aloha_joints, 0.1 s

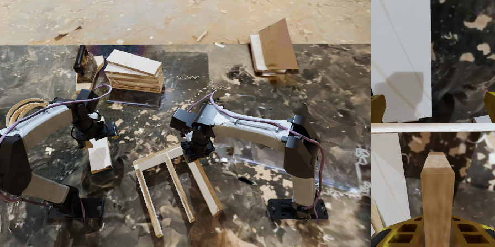R joints 63 115 96 -67 -9 39, 157 -29 104, -11 15 -98, 40 -90 -18, 16. L joints -12 86 55 -55 6 -32, 245 330 73, 4 -12 -99, 34 -93 13, 93. Camera -155 -11 859, 52 1 -85, 1 -100 -1
[-0.208, 1.495, 0.953, -0.967, 0.107, -0.562, 0.99, 1.105, 2.009, 1.683, -1.164, -0.163, 0.686, 0.17]

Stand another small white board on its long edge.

[-0.147, 1.568, 0.990, -0.974, 0.054, -0.474, 1.00, 1.110, 2.016, 1.665, -1.200, -0.055, 0.686, 0.00]
